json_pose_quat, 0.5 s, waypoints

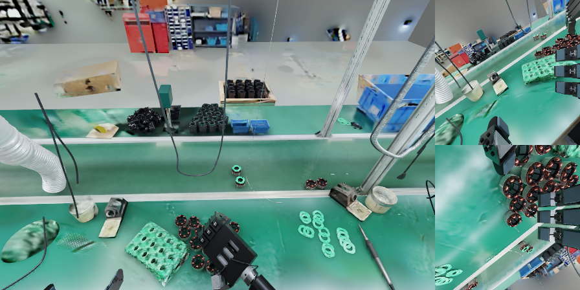R 341 -22 74, 35 -32 -88, -93 -12 -33, 75, tips -112 -54 138, -130 -138 139, -107 -160 138, -81 -177 131. L 219 409 141, 89 29 -35, 30 -95 -3, 114, tips -111 41 144, -161 174 130, -136 197 130, -109 215 122. Base. Camera 41 2 816, 75 0 -66, 0 -100 0
{"right": {"position": [0.341, -0.022, 0.074], "rotation": [0.005, -0.705, 0.664, -0.247], "gripper": 0.075, "thumb": [-0.112, -0.054, 0.138], "index": [-0.130, -0.138, 0.139], "middle": [-0.107, -0.160, 0.138], "ring": [-0.081, -0.177, 0.131]}, "left": {"position": [0.219, 0.409, 0.141], "rotation": [0.099, -0.814, -0.118, -0.559], "gripper": 0.114, "thumb": [-0.111, 0.041, 0.144], "index": [-0.161, 0.174, 0.130], "middle": [-0.136, 0.197, 0.130], "ring": [-0.109, 0.215, 0.122]}, "base": [0.000, 0.000, 0.000]}

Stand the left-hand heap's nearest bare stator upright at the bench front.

{"right": {"position": [0.343, -0.023, 0.069], "rotation": [0.006, -0.706, 0.664, -0.246], "gripper": 0.074, "index": [-0.131, -0.139, 0.139], "ring": [-0.080, -0.176, 0.131]}, "left": {"rotation": [0.098, -0.814, -0.118, -0.560], "thumb": [-0.112, 0.041, 0.144], "middle": [-0.135, 0.196, 0.130]}}
